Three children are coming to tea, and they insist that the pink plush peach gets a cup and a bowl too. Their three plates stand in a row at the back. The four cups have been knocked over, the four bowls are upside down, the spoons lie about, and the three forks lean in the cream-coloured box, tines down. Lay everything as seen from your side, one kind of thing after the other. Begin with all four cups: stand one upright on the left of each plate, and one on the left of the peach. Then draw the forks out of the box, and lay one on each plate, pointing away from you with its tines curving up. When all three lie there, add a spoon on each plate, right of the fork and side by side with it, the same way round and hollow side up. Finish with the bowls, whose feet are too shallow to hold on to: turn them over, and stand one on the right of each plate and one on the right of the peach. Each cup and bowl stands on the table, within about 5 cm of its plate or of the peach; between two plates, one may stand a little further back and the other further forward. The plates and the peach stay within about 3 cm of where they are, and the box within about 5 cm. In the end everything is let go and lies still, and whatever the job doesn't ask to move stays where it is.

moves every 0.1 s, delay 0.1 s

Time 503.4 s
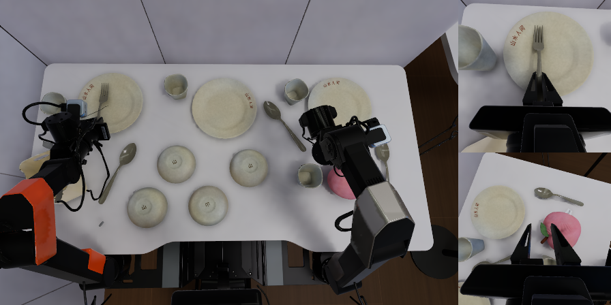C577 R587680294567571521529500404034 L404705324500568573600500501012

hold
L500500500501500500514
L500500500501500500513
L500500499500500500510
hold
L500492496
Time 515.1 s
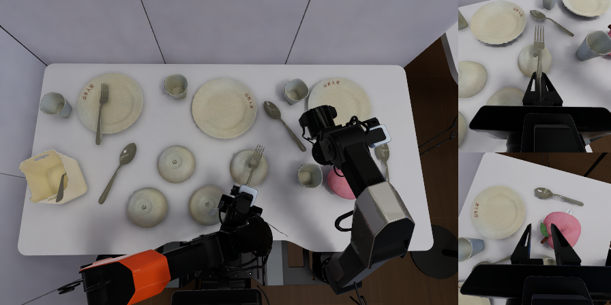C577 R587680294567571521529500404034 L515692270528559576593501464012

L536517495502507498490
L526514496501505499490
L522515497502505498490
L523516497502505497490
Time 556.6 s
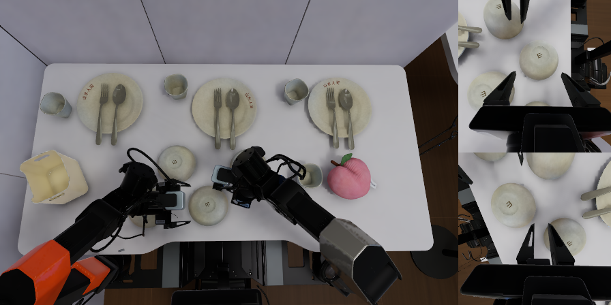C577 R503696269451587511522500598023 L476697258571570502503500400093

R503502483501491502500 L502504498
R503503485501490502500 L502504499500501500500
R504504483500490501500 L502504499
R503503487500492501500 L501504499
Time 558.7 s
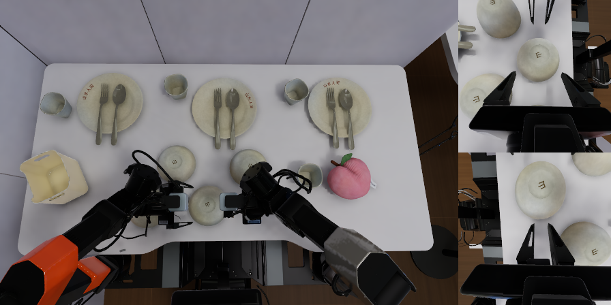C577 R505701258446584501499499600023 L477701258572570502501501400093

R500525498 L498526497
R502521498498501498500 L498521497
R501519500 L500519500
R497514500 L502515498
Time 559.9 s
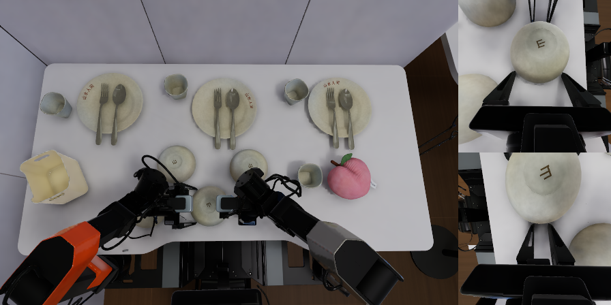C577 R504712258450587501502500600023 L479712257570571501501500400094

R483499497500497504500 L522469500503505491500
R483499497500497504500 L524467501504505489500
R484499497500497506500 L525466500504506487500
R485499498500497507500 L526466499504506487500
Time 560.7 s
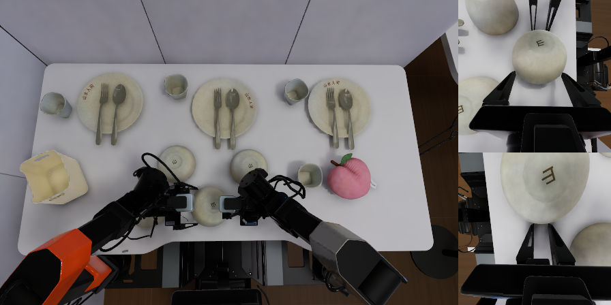C577 R504712257444583501502500600024 L481704257572569500503497400094

R492499499500498509500 L525474496502506487500
R493500499500498509500 L524478496502506488500
R500500500500500500500 L500500500500500500500
R500500500500500500500 L500500500500500500500
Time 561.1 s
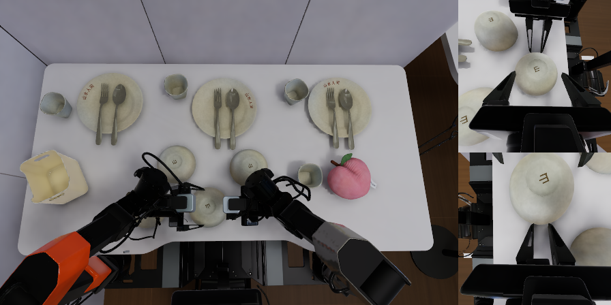C577 R503711257438578500500499600024 L485700256578562499500498400094

R498499500 L500500497
R497499501 L505495500
hold
hold
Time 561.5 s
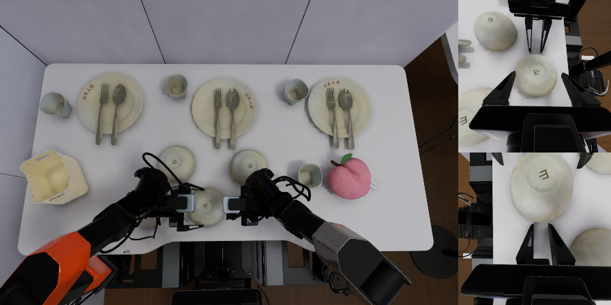C577 R502710257437578500499499600024 L485700256578562498500497400094

hold
R501502500499501496500 L491507501501500503500
R502502500499501493500 L482515501502500506500
R501502500500500492500 L477520501502499508500
R501502501500500492500 L476521501502498509500
R500504500500500494500 L483522501501499505500
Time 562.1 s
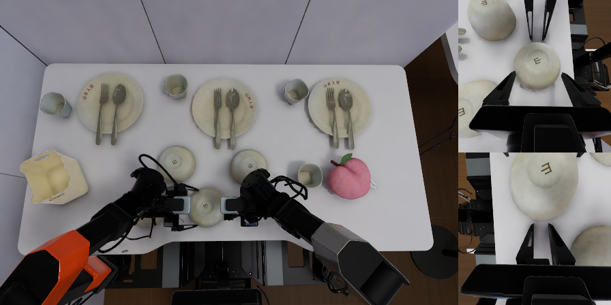C577 R503711256444583500500500600024 L479705256573568499499500400094

R499504501 L491524500
R497504500 L499516500
R495504501 L503506498
R492502500 L505501499
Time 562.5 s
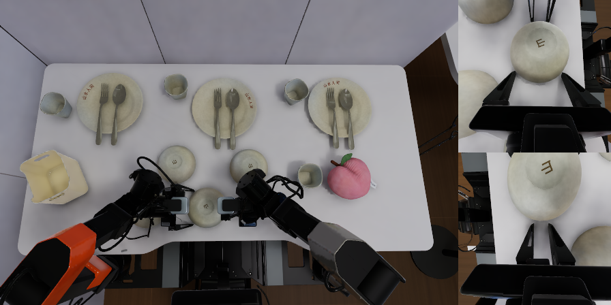C577 R503712256447585499499500600024 L477712256572570500500500400094

R491501500 L506501498500502500500
R489501499 L507501497
R487501499 L507502496499503499500
R487500499 L511493498500504498500
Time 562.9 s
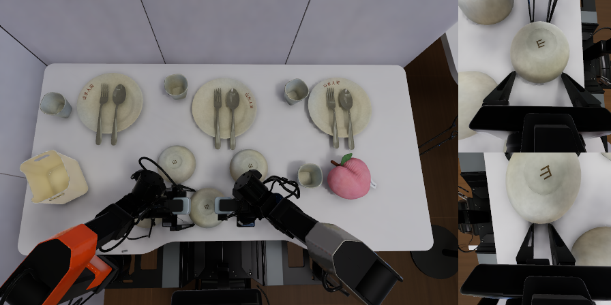C577 R502712256449586501501500600024 L477712256571570501501500400094

R486500498500498503500 L514485499501504496500
R486500499500498503500 L514485499501504495500
R486500498500498503500 L517480500502504493500
R486500498500498504500 L519476500503504491500
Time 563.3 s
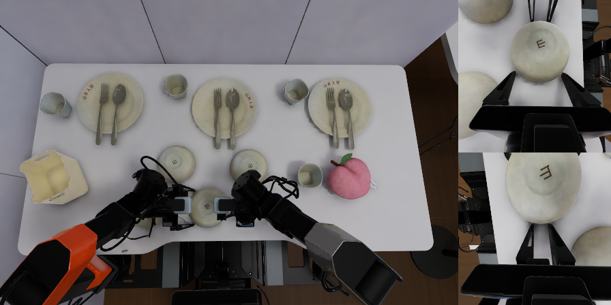C577 R502712256450587501502501600024 L477711256569572500500499400094

R486500498500498504500 L520473501504505490500
R485500498500498504500 L522471501505506489500
R485500498500497504500 L523471502505506489500
R485500498500497504500 L523472502505506489500
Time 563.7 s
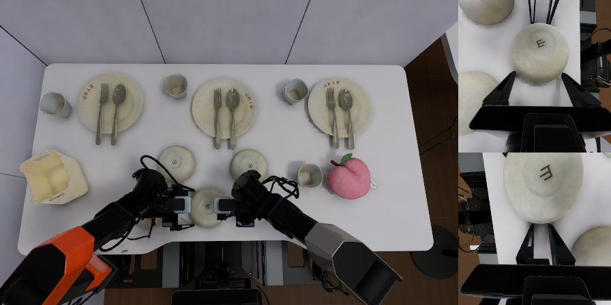C577 R502712256450587501503501600024 L478709256569572500501499400094

R486500498500497505500 L524471501505506488500
R487500498500497505500 L524470500505506487500
R487500498500498506500 L525470500504506487500
R487500498500498505500 L524473500504507488500
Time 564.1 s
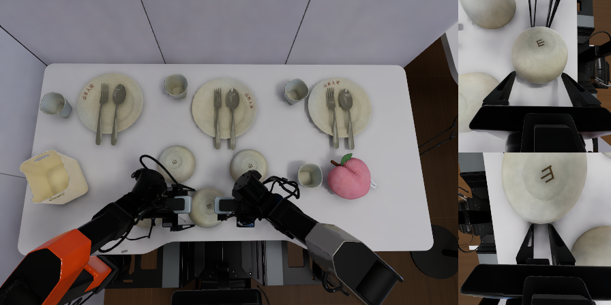C577 R503712256449586501502500600024 L478707256570571500502498400094

R487500498500498505500 L523476500505507489500
R486500498500497504500 L521479500505506490500
R486500499500497504500 L520481499504506490500
R486500499500497504500 L520483499504506491500
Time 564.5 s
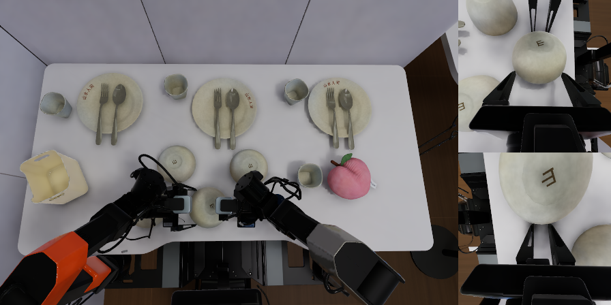C577 R503712256448586501503500600024 L479705256572570501502499400094

R486500498500497504500 L519484499504506491500
R486500498500497504500 L519484499504506492500
R486500499500497504500 L519485499504506492500
R485500499500497504500 L519485499504506492500
R485500499500497504500 L518485499504506492500
R486500498500497504500 L518485499504506492500
R487498499500497507500 L517482498503506490500
R488496500500497510500 L516479497502505488500
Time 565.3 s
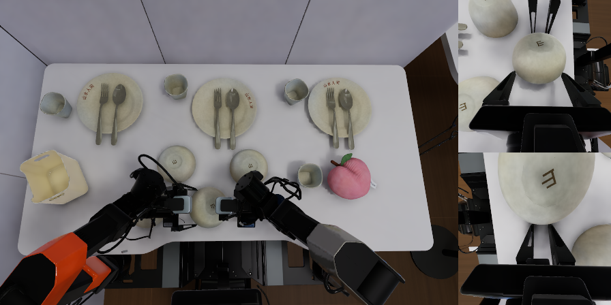C577 R503712256448585501503500600024 L480704256573569501502499400094

R489496500500497511500 L517478497501505488500
R490496500500497510500 L516481497501505490500
R491497500501498508500 L514485496501504492500
R492497500501498507500 L514487496501504493500
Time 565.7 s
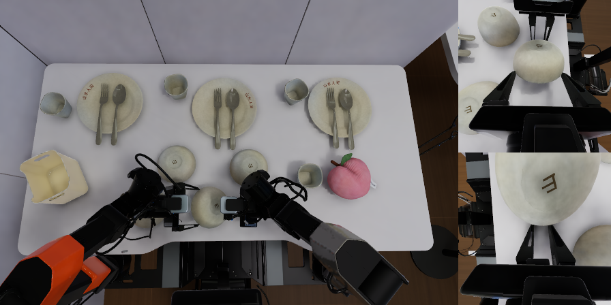C577 R503712256441581500502501600024 L482699256578562500501499400094

R493497500501498507500 L514489496501504493500
R493497500501498506500 L511493496500503495500
R493497500501498504500 L508497496500503498500
R493497500500498503500 L505501496
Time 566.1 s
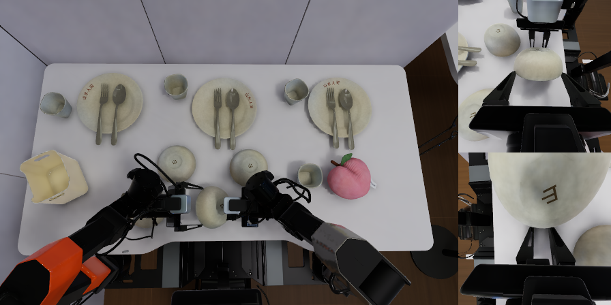C577 R503712256437578501502501600024 L485695256582557500500500400094

R493497500500498503500 L503503496
R493497500500498503500 L502504497
R492497500 L502504496
R492497500 L502504497
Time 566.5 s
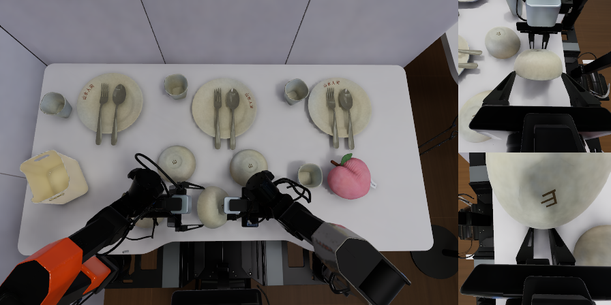C577 R503712256437578500502501600024 L485694256583556500499501400094

R493497500 L502504497
R495498500500498506500 L506501497499501498500
R498498500500499510500 L510498497498500495500
R499499500501499509500 L512499497498500496500
R500499500501499506500 L511502497
R501499500500499503500 L509504497
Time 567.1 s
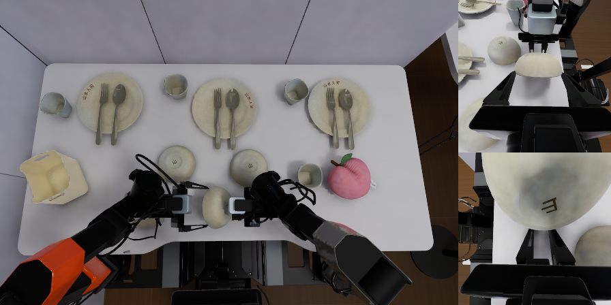C577 R503712256430572500501501600024 L489691256586550500500500400094

R503500501 L509504497498500501500
R503500501 L510505497
R504500501 L509505498498500502500
R505500501 L510506498498500503500
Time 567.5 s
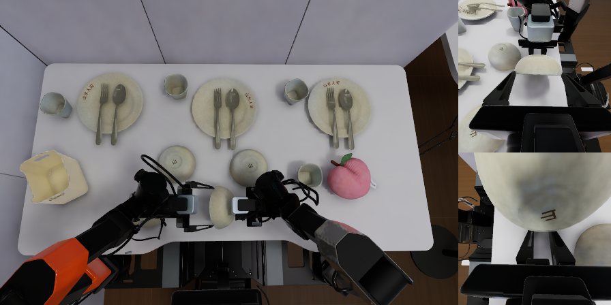C577 R504712256429570499500501600024 L493690256587548500500501400094

R506500501 L512506498497500503500
R507500501 L513507498498500502500
R508500501 L513506498
R509500501 L513504499499499502500
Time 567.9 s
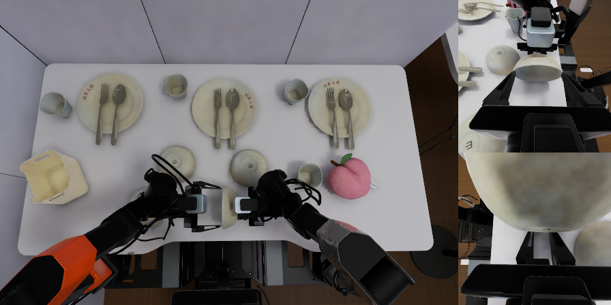C577 R506712256429570499499501600024 L498691255586551499500498400094

R509500501 L514499501
R509500501 L515499501
R508499501 L516499501
R506499501 L510493501
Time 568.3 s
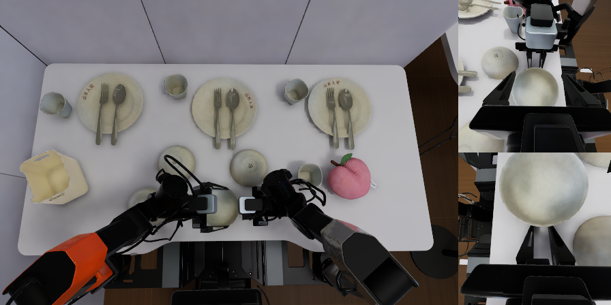C577 R508712257428570499499500600024 L503691255586551499501497400094

R503499501 L504487501
R503500501 L496484501
R504500501 L492482501
R506500501 L486486501
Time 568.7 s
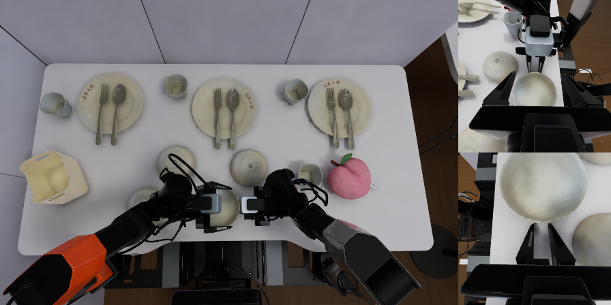C577 R509711257428570500499500600024 L504688255586552499501497400094

R506500501 L483490502
R506500501 L482494502
R504499501 L487497501
R504499500 L489499501
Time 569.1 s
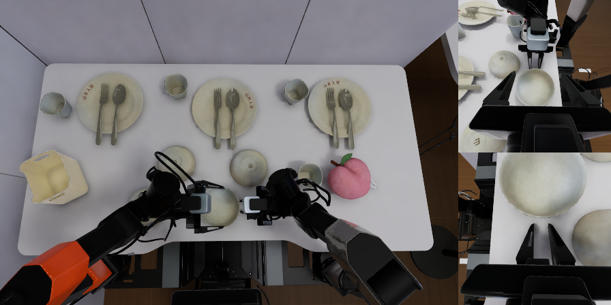C577 R511712257428570500499500600024 L498684255586551500501498400094

R504499500 L490500501
R504500501 L490500501
R504500501 L491500501
R504500501 L490500500
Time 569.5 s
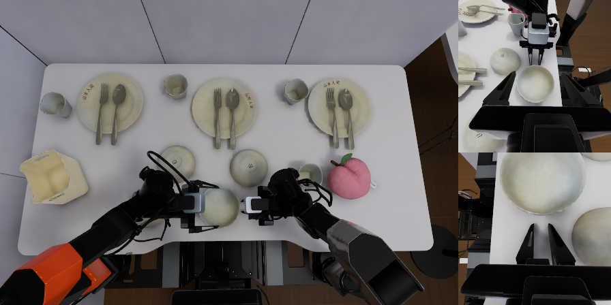C577 R512711257428570500499500600024 L495684256586551499501498400094

R504500500 L490500500
R503500500 L493500500
L496500501
L498501501
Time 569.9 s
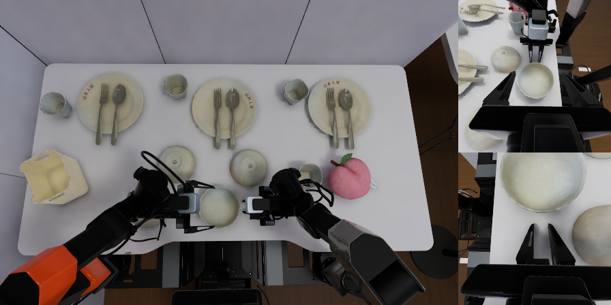C577 R513712257428570500499500600024 L493683255586551500501498400094

L498500501
hold
hold
hold
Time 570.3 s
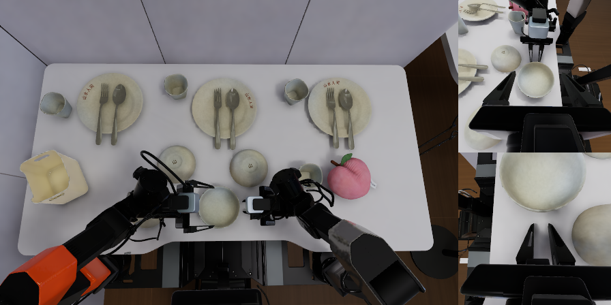C577 R513711257428570500500500600024 L492684256586551500501498400094

hold
hold
R508491499502499499500 L498496504500500499460
R517481498503498497500 L497492508500500499460
R511478497506497493500 L496488512501500500460
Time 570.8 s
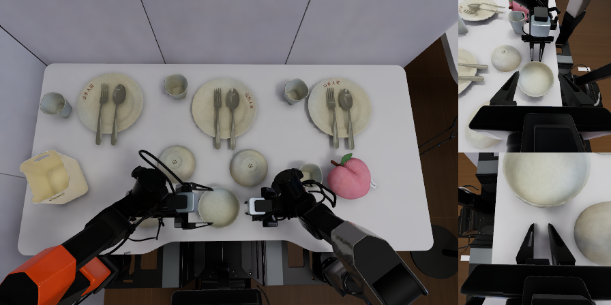C577 R516711255430572498498500600024 L492683256586551499501497400071

R500477497509495491500 L496486514501500500461
R490480491511492488500 L495485516500499500474
R487481489511491487500 L495485516500499500489
R484482487511490487500 L495485516
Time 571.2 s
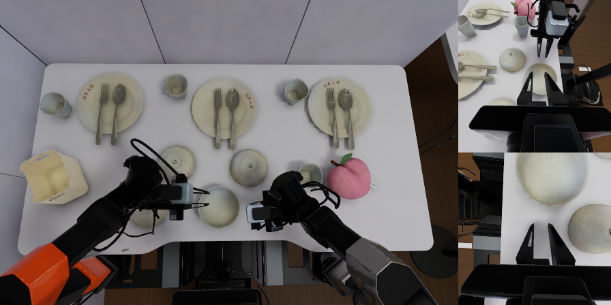C577 R517704253444583503489489599024 L489677262586551500500498400023

R483483487511490487500 L495485517
R481484486510490486506 L494485517
R481486486510490486506 L494485517
R480489486510491486500 L495484517
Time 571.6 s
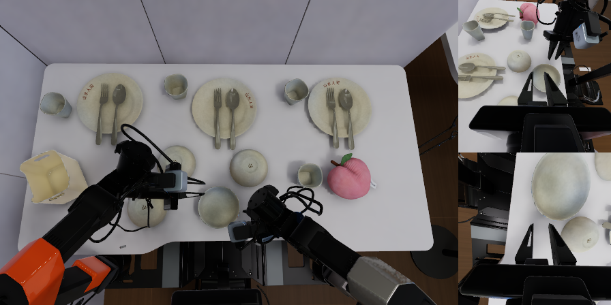C577 R512697248461591511474477594029 L486671267586551500500499400022

R481491486509491485500 L495485517
R486496490505493491500 L497490511
R487498493504494492500 L497492510
R490498495506495490500 L497492509
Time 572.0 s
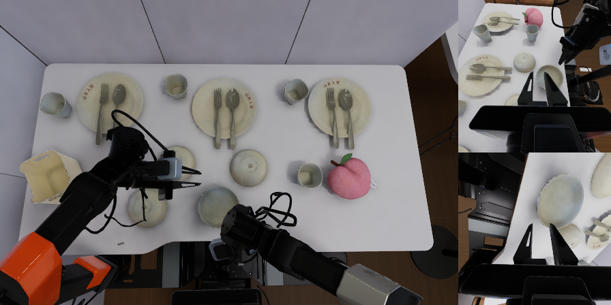C577 R508694245474595517463474589029 L485667272586551500500499400022

R487498493506495491500 L497491511
R490500495503497495500 L499494507
R494505497502498496500 L499496506
R495508500502498497500 L499496506
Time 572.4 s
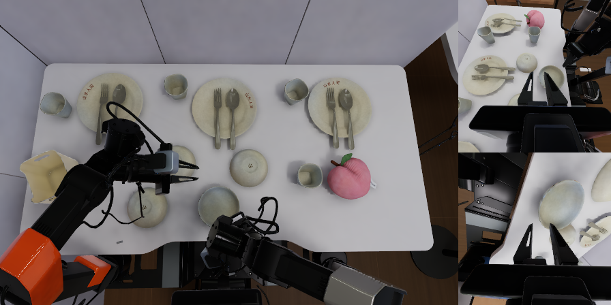C577 R505693243480596522456472585029 L484664274586551500501499400022

R494509500502498497500 L498495507
R495509500502499496500 L498495507
R494509500502498496500 L498495507
R495508500502498497500 L499496506
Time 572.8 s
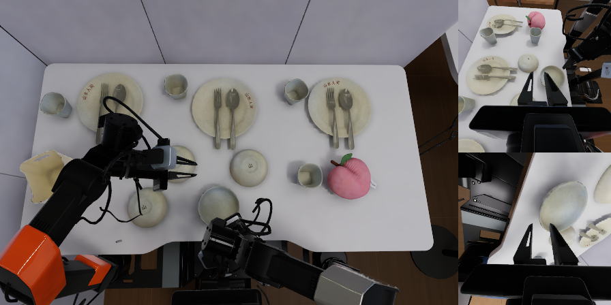C577 R504696243484596524453472584029 L483662276586551500501499400022

R496505500 L500498503
R498502500
R498502500
R498501500
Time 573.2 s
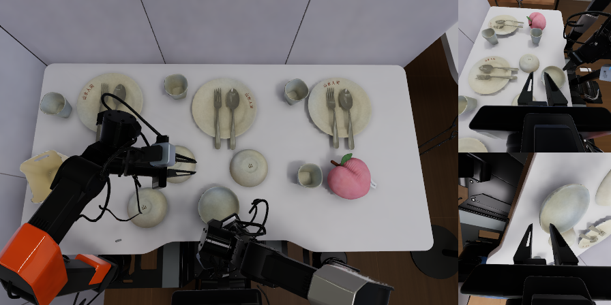C577 R504697243486596524452472583029 L483661277586551500501499400022

R498501500
hold
hold
hold
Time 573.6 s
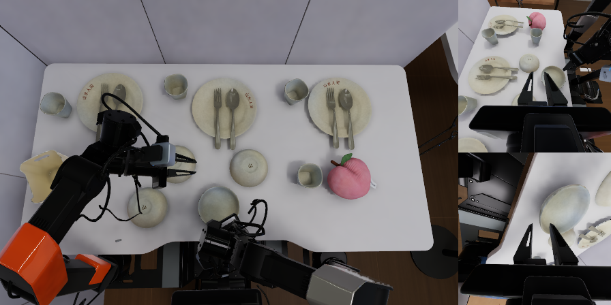C577 R503697243486596525452472583029 L483661277586551500501499400022

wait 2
R498509503
R497515505
R499518505
R501517504
R501510503
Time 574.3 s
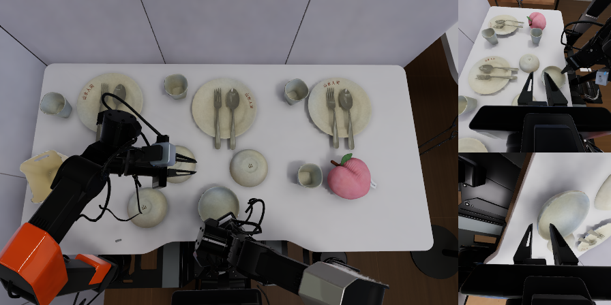C577 R501701244484595525452470583029 L483661277586551500501499400022

R502508502
R501508503
R501509503
R501509503
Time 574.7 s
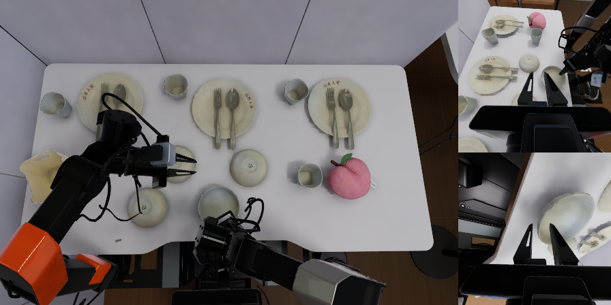C577 R500705245484595525452470583029 L483661277586551500501499400022

R501509502
R501509502
R502506502499500500471
R502503501499500500471
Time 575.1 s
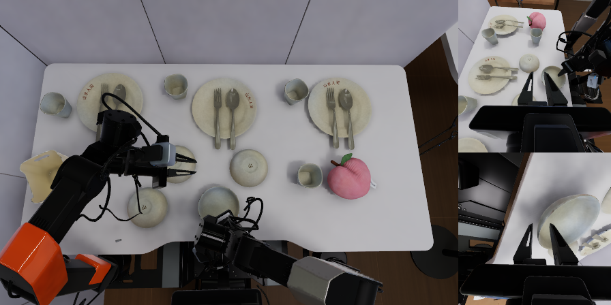C577 R500707246484595526452470582016 L483661277586551500501499400022

R502501501500501500484
R502501500499501500493
R502501499499500499493
R503501499499500499493
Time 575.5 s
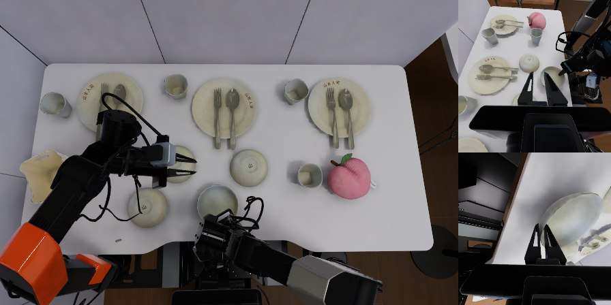C577 R500707246484595526452470582007 L483661277586551500501499400022

hold
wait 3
R504491500
R508482501
R522473504499503500493
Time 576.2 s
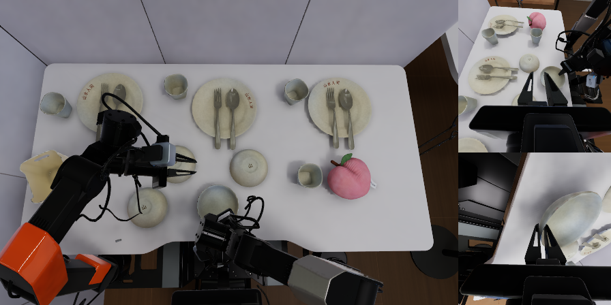C577 R502706246487596524452473583007 L483661277586551500501499400022

R533467508500505501493
R535467510502506503493
R533472509502505504493
R533477508502504504493
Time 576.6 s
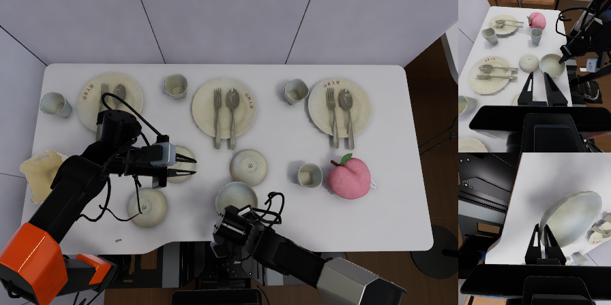C577 R514699248490597522456476586007 L483661277586551500501499400022

R523483507502504503493
R524484507502504503493
R528483508502503503493
R535481509502505502493
